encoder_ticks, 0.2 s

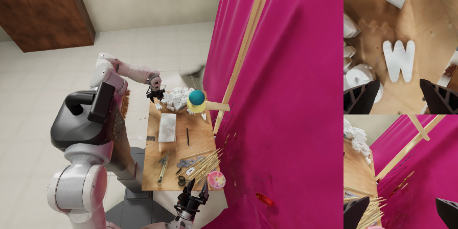R joints -92 -58 75 -75 -18 -56 22, 406 -116 177, 47 88 -5, 61 -28 75, 80. L joints 141 -29 -112 -88 16 7 -56, 148 537 59, -1 0 -100, -92 -39 1, 49. Camera 256 -292 1060, 1 57 -82, 100 -2 0
1005,1390,2898,1194,1841,1410,2296,80,3653,1716,770,1049,2225,2128,1407,49

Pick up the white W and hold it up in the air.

1005,1391,2897,1195,1841,1410,2295,80,3614,1714,820,1070,2227,2132,1424,48
